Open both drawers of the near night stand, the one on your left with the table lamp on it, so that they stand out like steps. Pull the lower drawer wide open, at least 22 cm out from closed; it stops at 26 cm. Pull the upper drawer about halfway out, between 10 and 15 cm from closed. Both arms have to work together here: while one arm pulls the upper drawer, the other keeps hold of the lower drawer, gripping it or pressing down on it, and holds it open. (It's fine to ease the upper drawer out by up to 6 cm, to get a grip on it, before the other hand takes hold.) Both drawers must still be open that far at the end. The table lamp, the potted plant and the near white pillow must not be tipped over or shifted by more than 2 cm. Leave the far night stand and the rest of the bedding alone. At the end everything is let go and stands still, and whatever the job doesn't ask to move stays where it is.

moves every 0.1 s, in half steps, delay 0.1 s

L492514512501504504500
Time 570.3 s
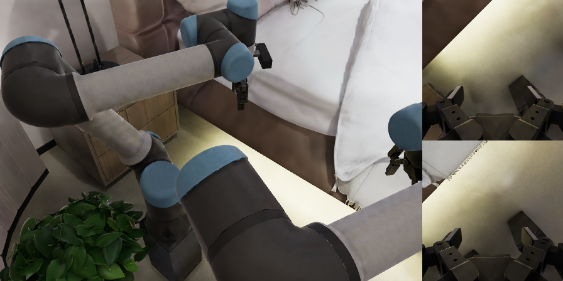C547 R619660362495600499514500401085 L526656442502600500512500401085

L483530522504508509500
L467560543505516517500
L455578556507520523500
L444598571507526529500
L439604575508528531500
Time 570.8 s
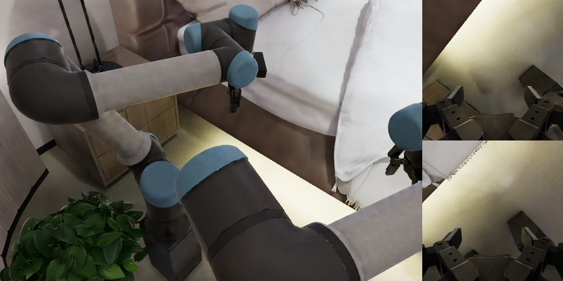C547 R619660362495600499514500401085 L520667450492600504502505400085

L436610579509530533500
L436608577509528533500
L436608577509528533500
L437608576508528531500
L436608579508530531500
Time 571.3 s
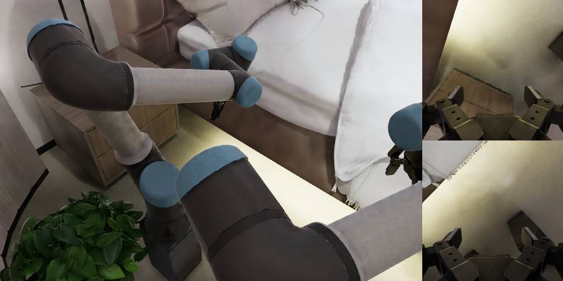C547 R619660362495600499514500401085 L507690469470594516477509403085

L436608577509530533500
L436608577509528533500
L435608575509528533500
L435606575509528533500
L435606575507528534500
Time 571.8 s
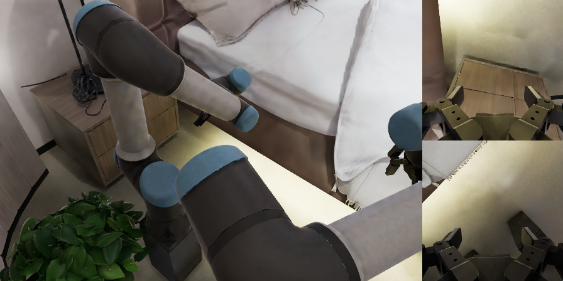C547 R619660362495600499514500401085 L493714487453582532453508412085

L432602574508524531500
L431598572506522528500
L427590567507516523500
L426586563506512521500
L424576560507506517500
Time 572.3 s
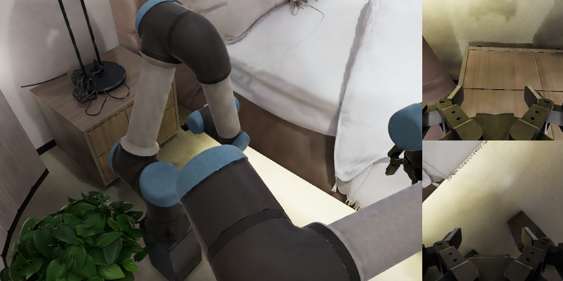C547 R619660362495600499514500401085 L479736505444568547437502422085

L424572558508504514500
L426566557507502512500
L427566554507500512500
L441552542506500509500
L452540532505500507500
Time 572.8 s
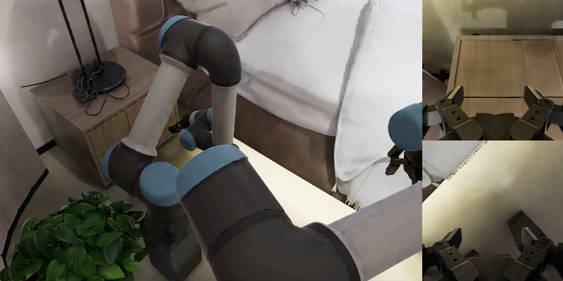C547 R619660362495600499514500401085 L463752518439559552435501424085

L474520515
L487510505
L497502497
L497502497
L497502497
L497502497
hold
L486508508
L477514518
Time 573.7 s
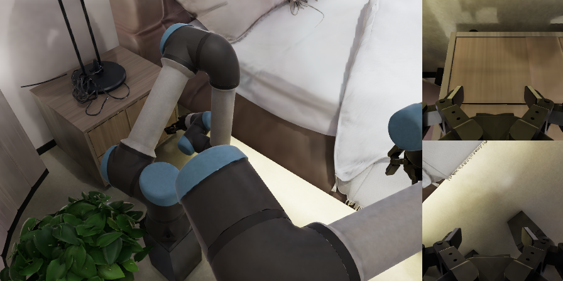C547 R619660362495600499514500401085 L459755522438557554435501424085

L467520526498500501492
L468520528498500501492
L466522528500500500489
L466522528500500500495
L466524528500500500493
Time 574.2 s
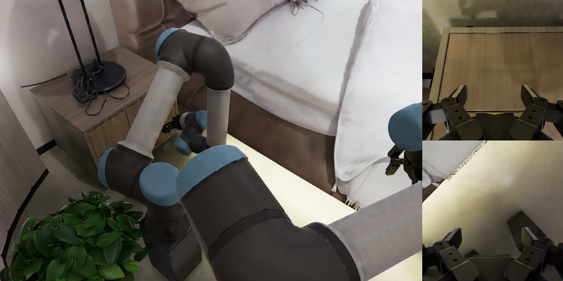C547 R619660362495600499514500401085 L452760527437557553435500424074

L466522528
L476518522
L484512515
L491510510499500498506
L490508508499500498506
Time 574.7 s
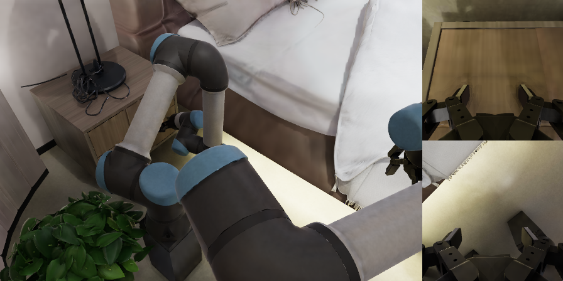C547 R619660362495600499514500401085 L446764532437557553435499424070

L492508507499500498509
L492508507
L492508507500500500506
L492508507
L492508507500500500506
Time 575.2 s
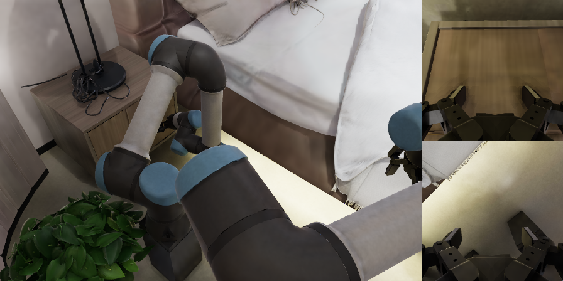C547 R619660362495600499514500401085 L444765534438558553435500424081

L490508508
L493506505
L497502503
L513494489
L529486476
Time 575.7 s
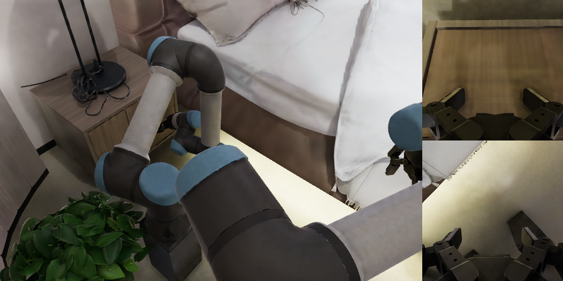C547 R619660362495600499514500401085 L443766534438558553435499424085

L547476462
L556472457
L563468452
L565466451502498499500
L553450460509482479486
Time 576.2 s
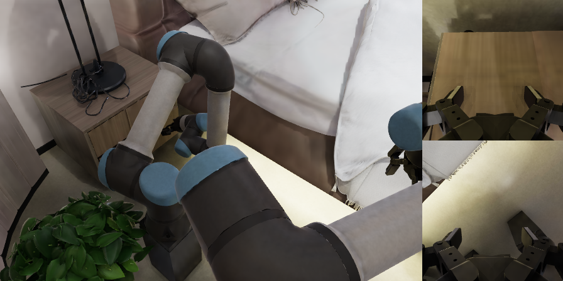C547 R619660362495600499514500401085 L454762525437558552435499424085

L541436469514468460486
L527424481519454443473
L519424488520450441484
L507436495522444440477
L502450499521442444490
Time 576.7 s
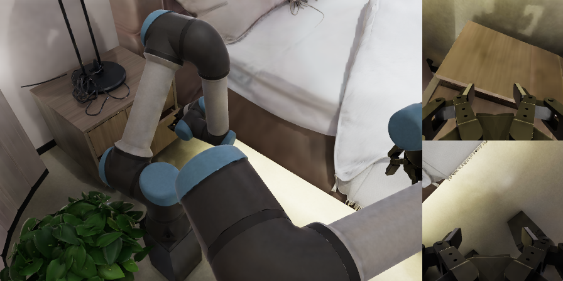C547 R619660362495600499514500401085 L461748519446573542465526410054

L493476505521438449491
L490492513520434453500
L484508515519430456500
L483510517517430457500
L483512517517432457500
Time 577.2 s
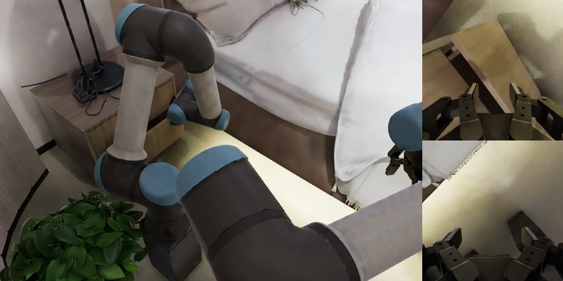C547 R619660362495600499514500401085 L459745521458586530526543414045

L483510517516436457500
L488510513513448467500
L491508510509460475500
L496504506506480487500
L498500505502492495500
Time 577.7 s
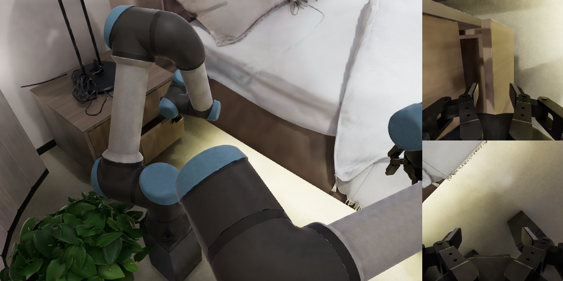C547 R619660362495600499514500401085 L456747523471593524569538439045

hold
hold
hold
hold
L499510503
L494522507
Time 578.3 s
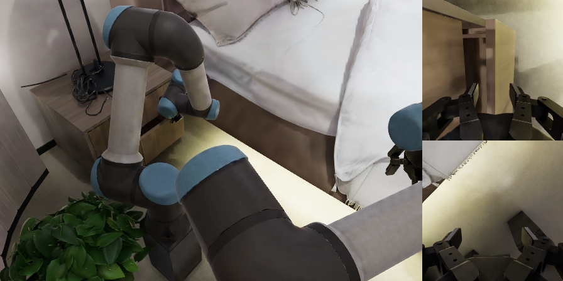C547 R619660362495600499514500401085 L456747524471593524571538440045

L489532511
L487536511
L488534509
L488532509
L492518507500500500483
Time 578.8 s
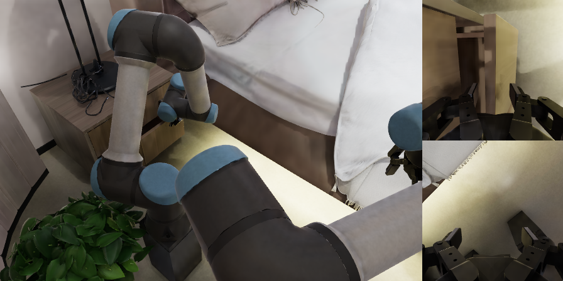C547 R619660362495600499514500401085 L454755526471593524571538440045

L495508504500500500483
L500500500500500500486
hold
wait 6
L510500492
L519500484
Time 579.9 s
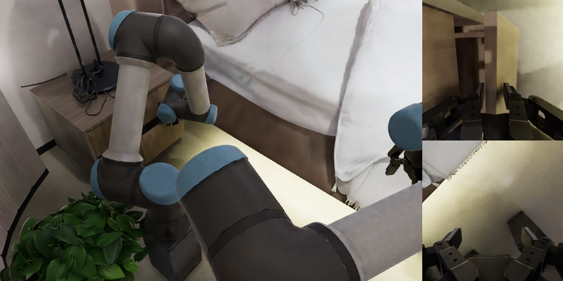C547 R619660362495600499514500401085 L453756526471593524571538440028

L535498469
L544498464
L555498455
L559498453
L562496450
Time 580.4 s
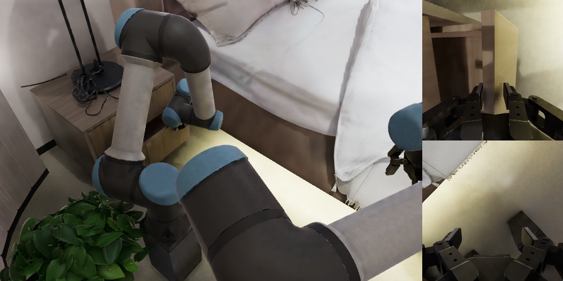C547 R619660362495600499514500401085 L462757519471593524571537440028

L562496450
L562496450
L563496452
L563496452
L562496450
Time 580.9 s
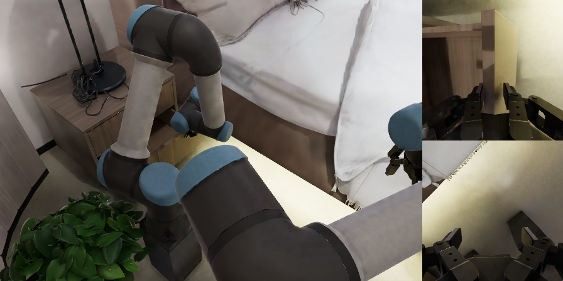C547 R619660362495600499514500401085 L475757507471593524571538440028

L559496453
L553496455
L543498466
L534498472
L520498486
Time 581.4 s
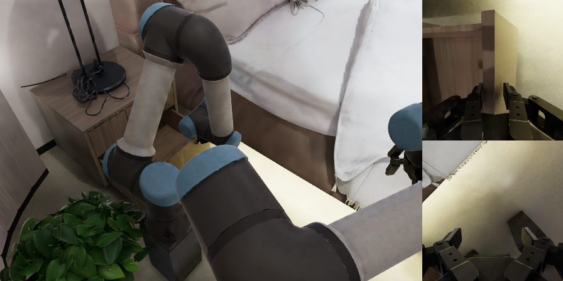C547 R619660362495600499514500401085 L487756497471593524571538440028

L510496494
hold
hold
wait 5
L505482496500500500505
L510464492500500500505
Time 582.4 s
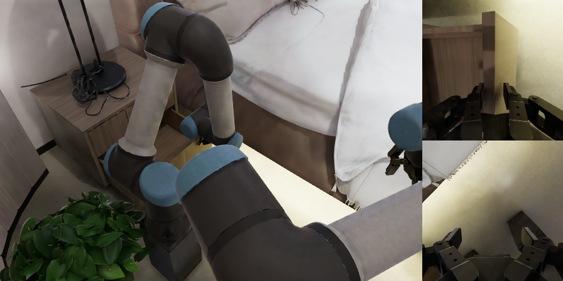C547 R619660362495600499514500401085 L489756496471593524571538440028

L516434487500502500514
L518416485499504503509
L488420507490526519513
L459436531483544534505
L433456554480558547510
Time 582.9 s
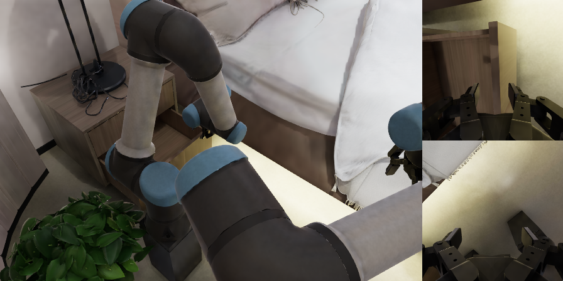C547 R619660362495600499514500401085 L490741495467591523562540432045

L430462557480558547500
L425466561478560547507
L427468561476560548500
L427468561477560550507
L427470561477560550500
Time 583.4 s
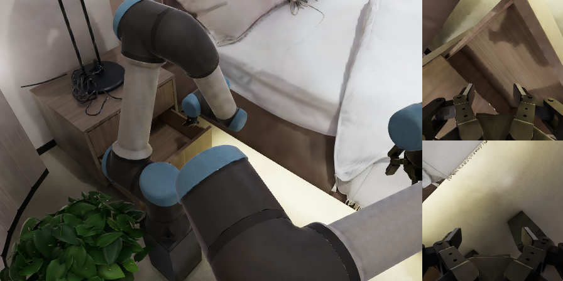C547 R619660362495600499514500401085 L474732508447579530507539408056

L425470561478560547507
L425470561478560547500
L428470558478558547506
L431472555478556547500
L443480542482544537505
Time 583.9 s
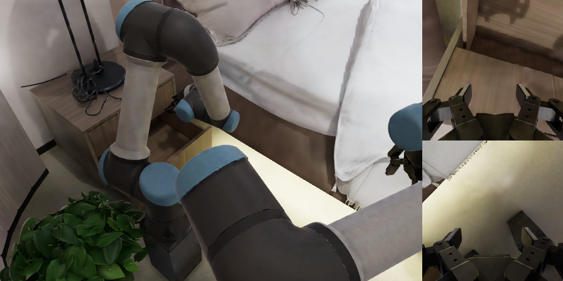C547 R619660362495600499514500401085 L458724523438563546452515414065

L456488530485534527500
L475496512492516514500
L486502503496506506500
L495504498
L495506498
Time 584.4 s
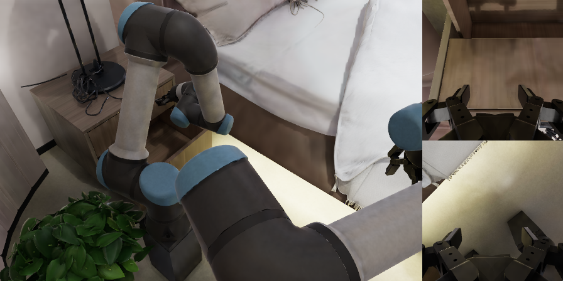C547 R619660362495600499514500401085 L452721528438557553435500424068

L496504500
L496504500
L496504500
L495504498
L497504497
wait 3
L488510509
L479518517
L473526524
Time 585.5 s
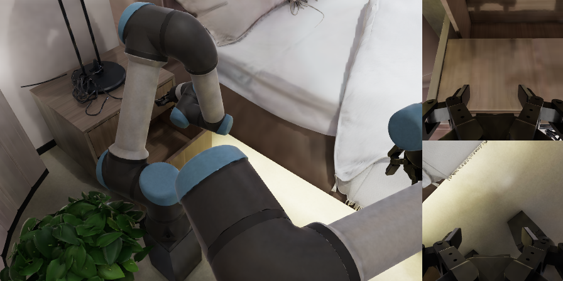C547 R619660362495600499514500401085 L450722529438557553435500424068

L473526524
L479520519
L485514512
R487510516500498500500 L490508508500500500508
R475520529500494500500 L490508508500500500508
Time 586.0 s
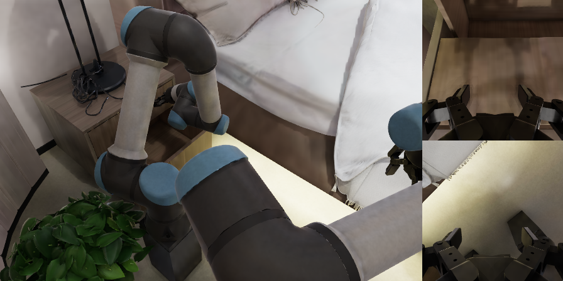C547 R619661362495600499514500401085 L446726532438557553435500424069

R452538558500490500500 L490508508500500500509
R439548573500486500500 L492508507
R422562593502484499493 L492508507500500500505
R418566599502482499493 L490508508
R413568603501482497490 L490510508500500500506
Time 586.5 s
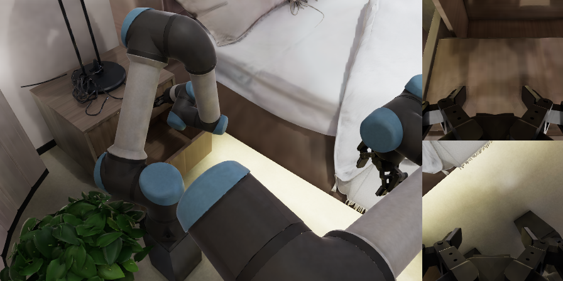C547 R606670377496600500523501403081 L444728534438557553435500424080

R413568603499482498500 L490510508
R413568603499482498493 L493506505
R415568602500482500500 L494502502
R415568602500482500494 L511494489
R415566602500482500500 L525486477
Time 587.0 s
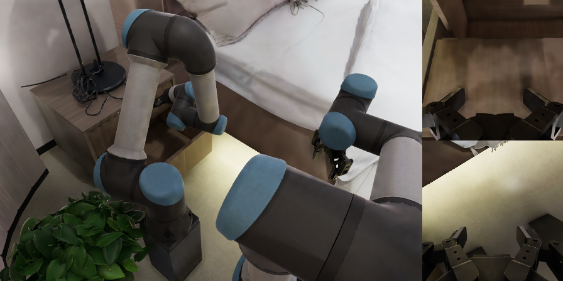C547 R587686401497600499537500407071 L443729535438557553435500424085

R413566603502482499494 L545478461
R414566604502482499500 L555472453
R416566604501482497493 L561468448
R417566606501482497500 L559466449501498497500
R414566604501480497493 L532452438507482480487
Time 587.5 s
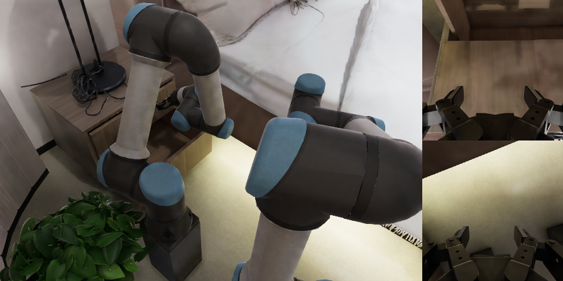C547 R567701424498600499550500414062 L454724525438558553435500424085

R414566604502482499500 L504438428513468463487
R414566604500482500494 L473426420519454445473
R414566604500482500500 L461426421520452441484
R414566604501480497494 L447438424522444440476
R414566604501482497500 L444452427521442444490
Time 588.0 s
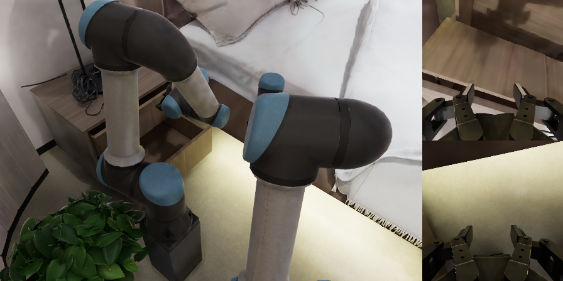C547 R548716447499600499563500422054 L452710509446572543464527410055

R414566604502482499494 L433478434519436450490
R413566603500482500500 L427496439519434454500
R410564600502484499495 L422512443517430457500
R409560596499486498500 L422514443517430457500
R404554589500490500500 L423516446516432457500
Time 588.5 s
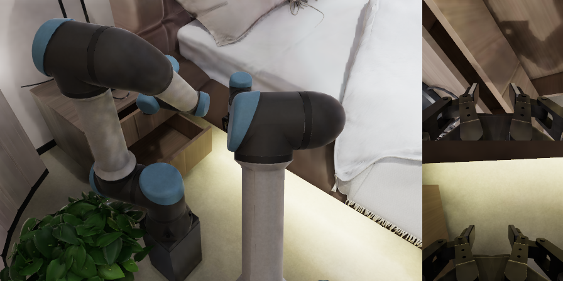C547 R528731470500600500573500431047 L436707494458586530526543414044

R401548586500492500500 L425514446516434457500
R397542577 L441512459513448467500
R395538573 L455508468511460474500
R397534566 L477504485506480489500
R399532565 L491502493502492495500
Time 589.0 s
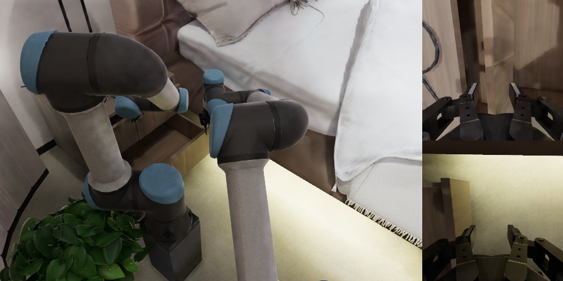C547 R505741489500600500576500435046 L423710485471593524569538439044

R419524551
R437520537
R468512517
R486508508
R498504501
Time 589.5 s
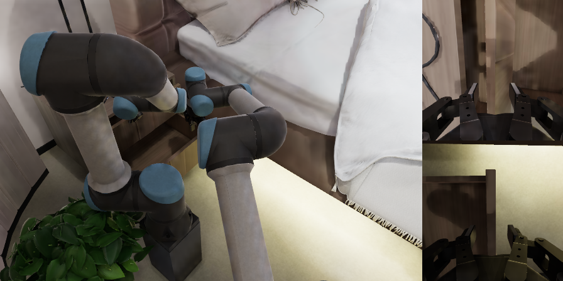C547 R491745498500600500576500435046 L422710484471593524571537440044

hold
R498504501
hold
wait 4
R500518500 L496510501
R500536500 L491522506
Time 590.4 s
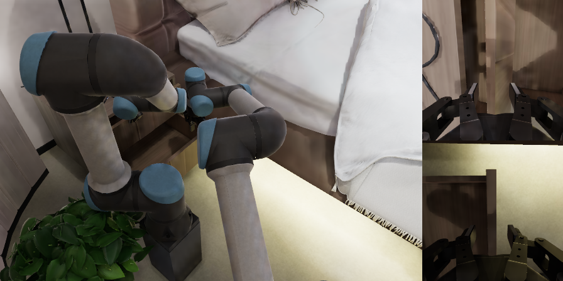C547 R490745498500600500576500435046 L422710484471593524571537440044

R498552501 L488532509
R498558501 L488536509
R499550498 L490536506
R500538500 L491534506
R500518500 L494522502
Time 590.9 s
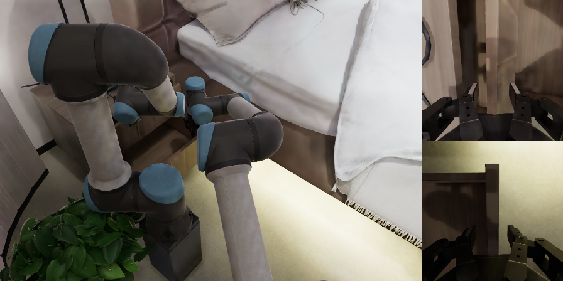C547 R490756498500600500576500435046 L420717486471593524571538440044

R500510500 L498510501
R500500500500498500460 L499502498500500500484
R500500500500498500460 L501502497500500500484
R500500500500498500460 L499502498500500500486
R500500500500500500472
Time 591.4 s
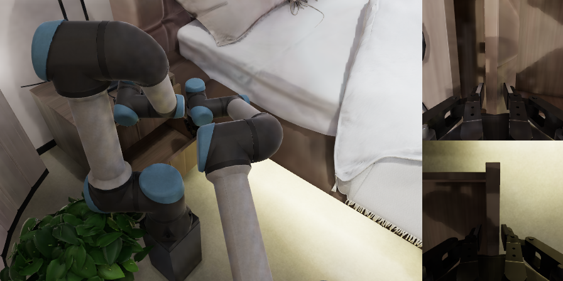C547 R490757498500600500576500435021 L419719486471593525571538440028

R499502498500500500485
R499502498500500500485
R500500500500500500485
R501502497
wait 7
L512500491
L521500483
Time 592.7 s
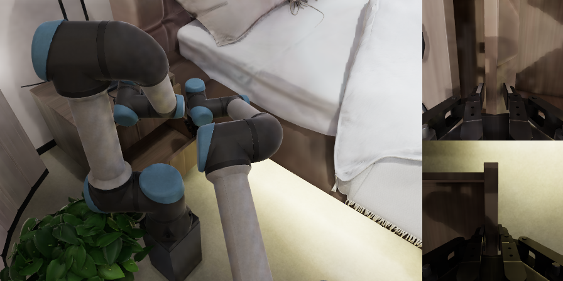C547 R490757499500600500576500435015 L419719486471593524571538440028

L529500476
L531500475
L532498472
L532498472
L532498472
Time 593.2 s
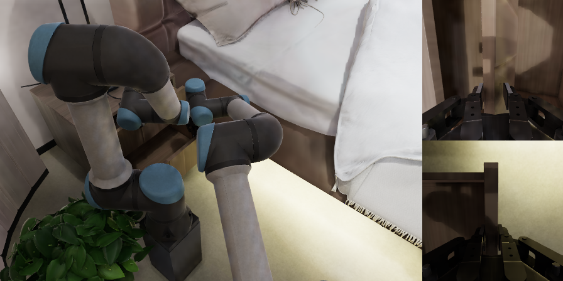C547 R490757499500600500576500435015 L426719481472593524571537440028

L532498472
L530498473
L529498476
L518498485
L506498493
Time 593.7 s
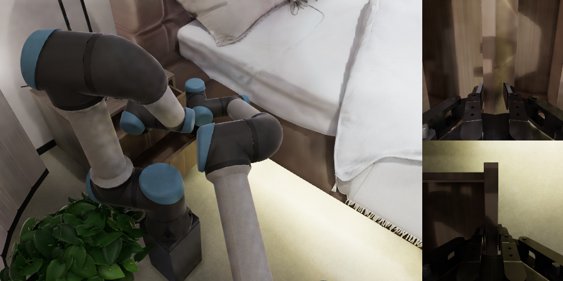C547 R490757499500600500576500435015 L433719475472593524571537440028

hold
hold
hold
R501502497500500500529 L500498500500500500516
R501502497500500500529 L500500500500500500516
R501500497500500500529 L500500500500500500514
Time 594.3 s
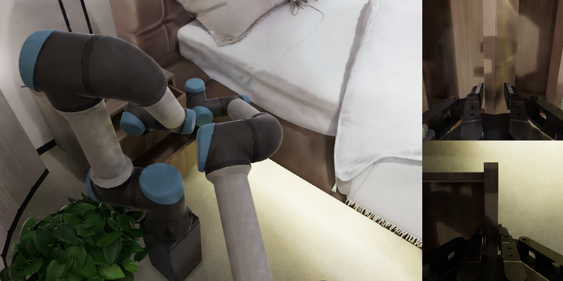C547 R490758499500600500576500435021 L433719474471593524571537440036

R502500499500500500518
R502500499500500500505
hold
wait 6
R500482500 L505484496
R500468500 L508470493
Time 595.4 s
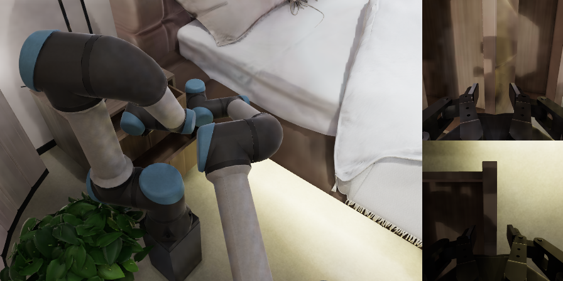C547 R490758498500600500576500435044 L433719474471593524571537440044

R500444500500500500505 L515442490499500498508
R500430500500500500505 L519426488496500495508
R500418500500500500528 L516418492490500487529
R499414503500500500523 L509424496484500481523
R499428503500500500534 L503440501486500480530
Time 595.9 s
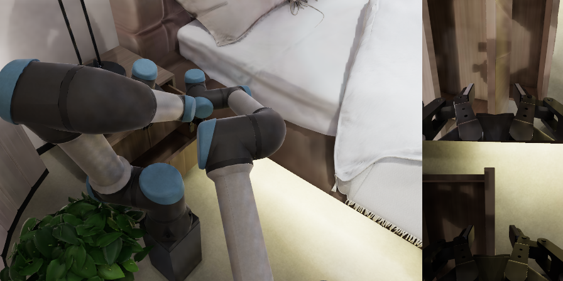C547 R490745498500600500576500435057 L436705472476595520572531438061

R499444503500500500521 L501454502488500485517
R499470503500500500513 L501478502495500493509
R500482504 L501490502
R500492504
R499496503
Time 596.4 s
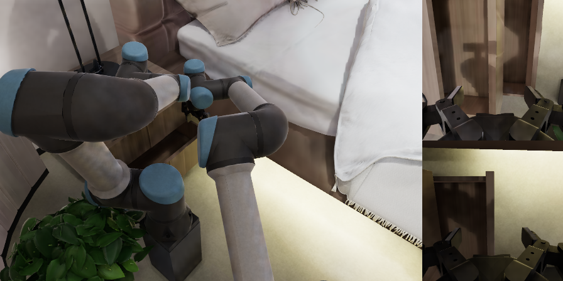C547 R490736498500600499576500435084 L436698472484598513574521436085

R499496503
hold
hold
hold
hold
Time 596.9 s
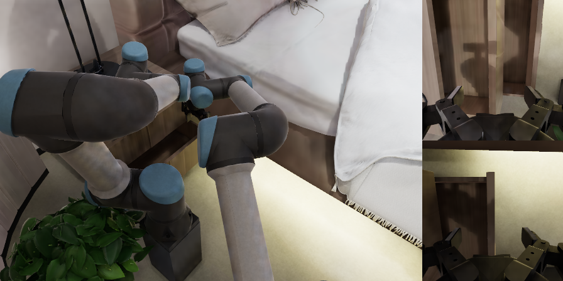C547 R490736498500600499576500435084 L436698472484598513574521436085

hold
hold
hold
hold
hold
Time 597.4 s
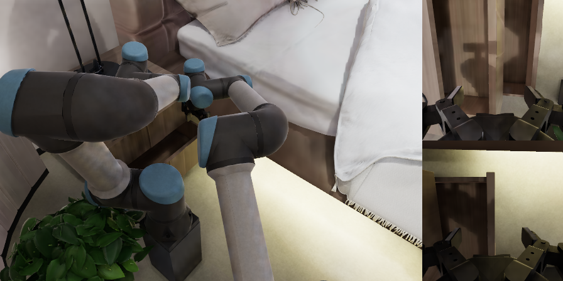C547 R490736498500600500576500435084 L436698472484598513574521437085

hold
hold
hold
hold
hold
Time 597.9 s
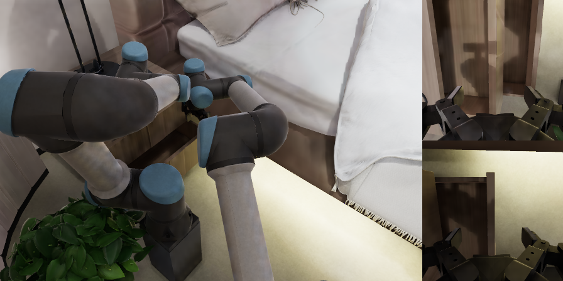C547 R490736498500600500576500435084 L436698472484598513574521437085

done
